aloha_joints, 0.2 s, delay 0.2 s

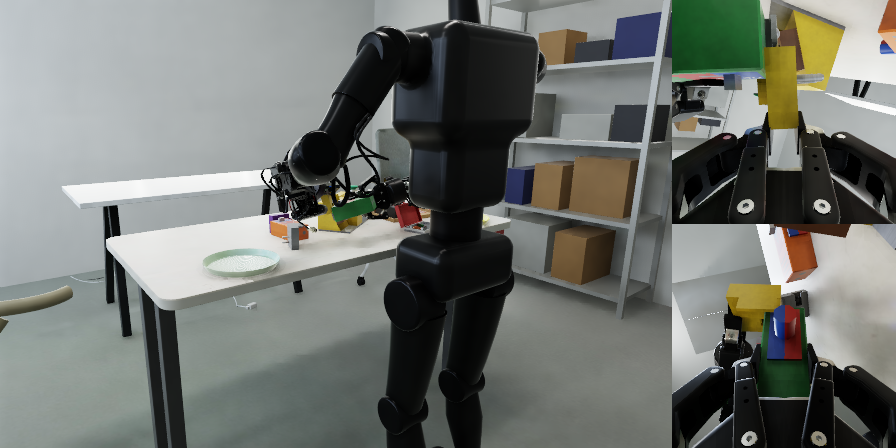R joints 43 -14 1 63 -36 25 27, 322 53 103, 18 95 -24, -24 -20 -95, 45. L joints 0 24 -65 -89 -48 9 31, 373 124 144, 59 -76 -28, 70 65 -29, 22. Camera -728 878 369, 79 -57 -23, -59 -81 0
[-0.003, 0.421, -1.135, -1.560, -0.830, 0.154, 0.548, 0.25, 0.755, -0.249, 0.019, 1.092, -0.630, 0.435, 0.464, 0.51]

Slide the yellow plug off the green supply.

[-0.014, 0.460, -1.170, -1.619, -0.871, 0.220, 0.532, 0.00, 0.755, -0.249, 0.019, 1.092, -0.630, 0.433, 0.463, 0.00]
